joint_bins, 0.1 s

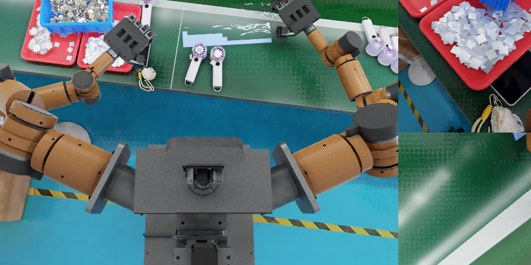R joints 134 -52 -115 -49 -15 -19 47, 691 -363 31, 22 3 -98, -98 4 -21, 81, tips -96 -68 154, -125 -151 153, -101 -171 151, -37 -90 43, -19 -109 35. L joints -105 -43 -46 114 -138 32 -72, 495 240 116, 7 8 -99, 99 -8 7, 63, tips -95 71 152, -112 136 153, -88 155 151, -37 90 42, -19 109 35. Camera -154 20 1358, 23 -1 -97, 0 -100 1

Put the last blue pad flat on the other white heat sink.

128 126 130 131 128 125 126 136 128 128 128 128 128 128 128 128 128 128 128 128 128 128 128 128 128 128 128 128 128 128 105 128 128 128 128 128 128 128 128 128 128 128 128 128 128 128
